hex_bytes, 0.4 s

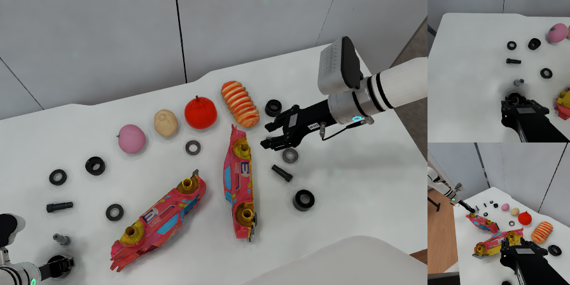R 110 570 305, -68 73 4, 28 21 94, 40. L -323 721 79, -7 97 25, 96 0 28, 46. Camera 748, 0 89 45, 100 0 0

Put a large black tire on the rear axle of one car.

8DB69D7A195FA3CA0011182080875C79F8037AFF96
